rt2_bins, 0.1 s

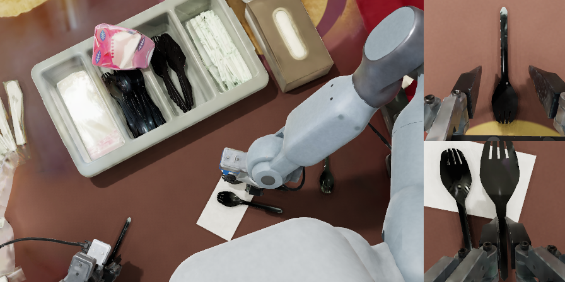R 248 -129 56, 3 3 -100, 84 -54 0, 8. L 202 244 63, 32 -28 -91, -67 -74 -1, 49. Camera 96 30 1449, 19 -7 -98, -34 -94 0

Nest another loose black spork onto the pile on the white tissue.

0 128 128 128 128 128 128 255 128 128 127 128 128 128 131
